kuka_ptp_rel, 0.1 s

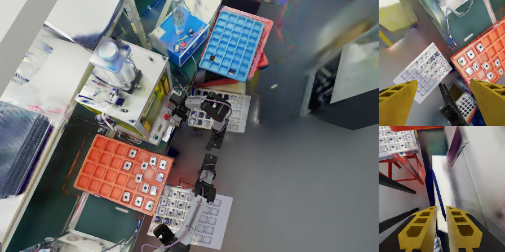R joints -13 96 42 -28 -38 -90, 288 -94 28, 25 57 -78, 96 -23 15, 15. L joints 82 108 115 -84 22 22, 113 504 247, 39 15 -91, 79 -55 25, 94. Camera 94 191 1327, 7 -22 -97, -95 -32 0

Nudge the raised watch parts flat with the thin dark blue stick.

R: PTP_REL {A1 0.10, A2 0.02, A3 0.01, A4 0.08, A5 0.00, A6 0.07}
R: GRIP(14.8)
